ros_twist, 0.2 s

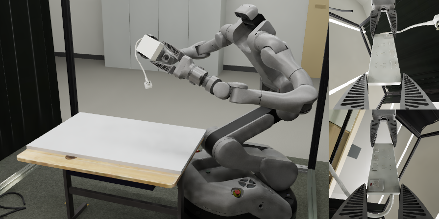R 516 -98 483, 60 70 39, -54 0 84, 89. L 513 99 480, 61 -69 39, 55 1 -84, 91. Camera 1063 1685 826, -32 -88 -34, -94 34 0

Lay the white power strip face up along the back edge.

right_twist: {linear: {x: 0.053, y: -0.002, z: -0.171}, angular: {x: -0.03, y: 0.80, z: -0.02}}
right_gripper: {position: 0.049}
left_twist: {linear: {x: 0.052, y: -0.002, z: -0.171}, angular: {x: -0.02, y: 0.77, z: 0.00}}
left_gripper: {position: 0.051}
